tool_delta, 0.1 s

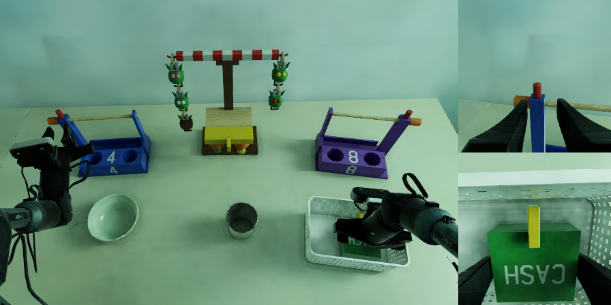R 308 733 236, 0 100 7, 99 1 -15, 91. L -428 574 457, -24 -1 97, 97 1 24, 35. Camera 766, -1 83 56, 100 2 0

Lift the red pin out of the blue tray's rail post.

R500500488500500500499 L499498514500500500499
